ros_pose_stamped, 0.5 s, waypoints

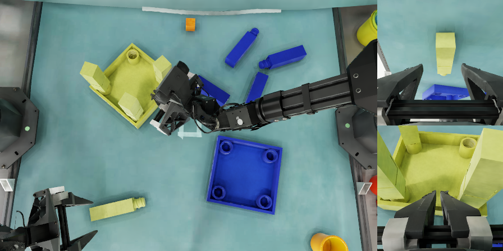R 83 80 39, 45 70 -55, 84 -54 0, 4. L -208 216 69, 12 -49 -87, 97 23 0, 56. Camera -131 7 668, 21 -1 -98, 0 -100 1
right_pose: {position: {x: 0.0828, y: 0.0796, z: 0.0393}, orientation: {x: -0.774, y: -0.421, z: -0.415, w: 0.228}}
right_gripper: {position: 0.0044}
left_pose: {position: {x: -0.2081, y: 0.2156, z: 0.0688}, orientation: {x: 0.598, y: 0.758, z: -0.159, w: 0.205}}
left_gripper: {position: 0.0556}

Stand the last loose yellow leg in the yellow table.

right_pose: {position: {x: 0.0847, y: 0.0747, z: 0.0306}, orientation: {x: -0.779, y: -0.424, z: -0.408, w: 0.219}}
right_gripper: {position: 0.0045}
left_pose: {position: {x: -0.2006, y: 0.2072, z: 0.0452}, orientation: {x: 0.596, y: 0.761, z: -0.157, w: 0.201}}
left_gripper: {position: 0.0560}
